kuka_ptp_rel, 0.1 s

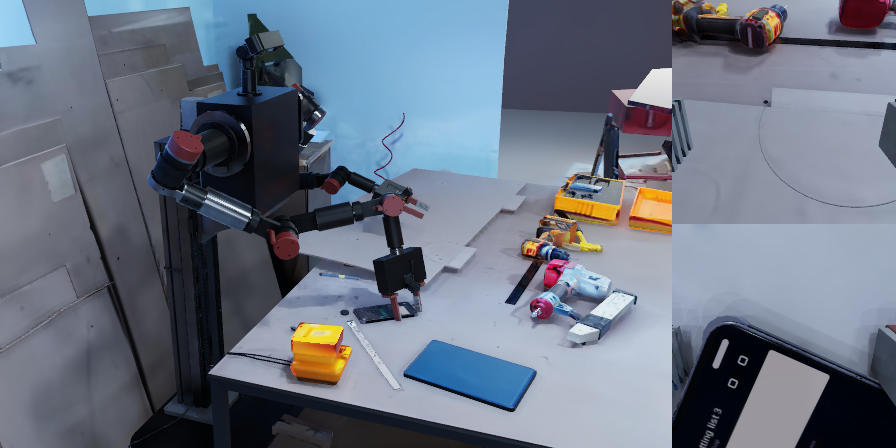R joints 145 -119 -98 -41 -23 91 55, 474 -65 16, 25 -13 -96, -48 -87 0, 70. L joints -50 -89 105 -141 28 33 -18, 394 409 134, 94 1 -34, 1 -100 -2, 70. Camera 862 -1675 862, -32 88 -34, 94 34 0

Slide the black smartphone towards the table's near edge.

R: PTP_REL {A1 0.46, A2 -0.76, A3 0.27, A4 1.15, A5 -0.84, A6 0.43, A7 2.96}
